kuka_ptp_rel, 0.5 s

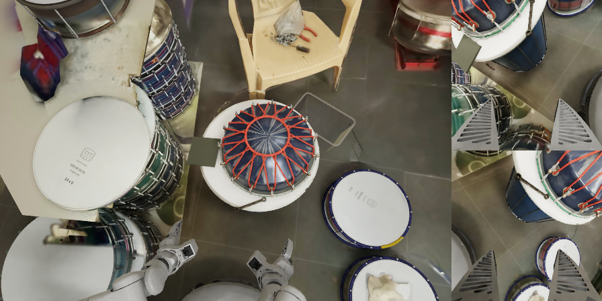R joints 18 -31 -85 -101 101 -78 -53, 520 -77 151, 39 -6 -92, 81 -45 37, 119. L joints 7 69 61 -125 -63 72 12, 489 267 128, 38 -1 -92, -73 -62 -30, 119. Base. Camera 532 34 1204, 29 16 -94, 26 -96 -8

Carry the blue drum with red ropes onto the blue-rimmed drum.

SET_base({forward 23.3, left 8.1, turn_left -0.96})
